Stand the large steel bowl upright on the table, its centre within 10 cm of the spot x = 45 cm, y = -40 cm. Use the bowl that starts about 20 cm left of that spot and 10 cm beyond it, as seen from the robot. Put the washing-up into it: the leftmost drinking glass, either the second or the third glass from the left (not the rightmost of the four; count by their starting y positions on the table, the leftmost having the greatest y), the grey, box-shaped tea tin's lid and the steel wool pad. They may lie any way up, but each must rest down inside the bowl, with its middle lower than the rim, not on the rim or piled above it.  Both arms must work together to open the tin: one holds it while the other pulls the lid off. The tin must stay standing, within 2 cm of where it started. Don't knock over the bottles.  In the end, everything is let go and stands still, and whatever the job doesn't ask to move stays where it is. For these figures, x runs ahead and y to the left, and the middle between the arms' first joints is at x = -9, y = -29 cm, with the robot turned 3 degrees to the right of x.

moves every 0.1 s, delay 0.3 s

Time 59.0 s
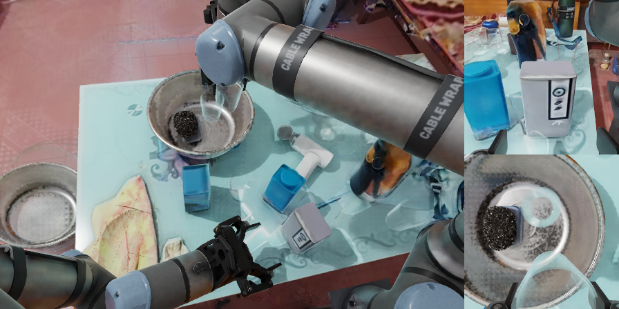C561 R508639370500600500596500527070 L536659288582542539543500410088

R499568499
R500551499
R500539499
R500526499
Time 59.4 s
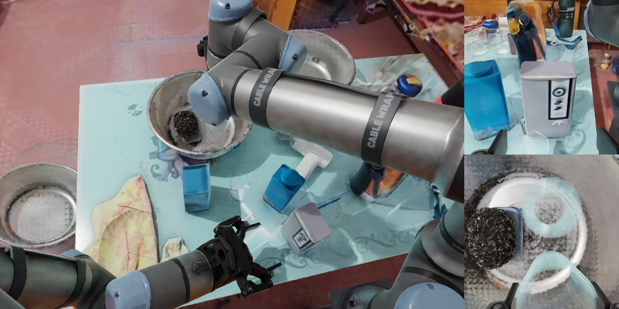C561 R505661370500600500597500525070 L536659288582542539543500410088

R500517500
R500511500500500499518
R500507500500500499518
R500505500500500500518
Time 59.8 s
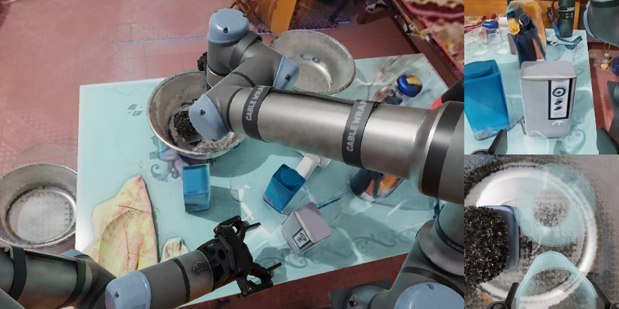C561 R505671370500600500597500525070 L536659288582542539543500410088

R500504500500500500518
R500503500499500500514
R500503500
R500503500
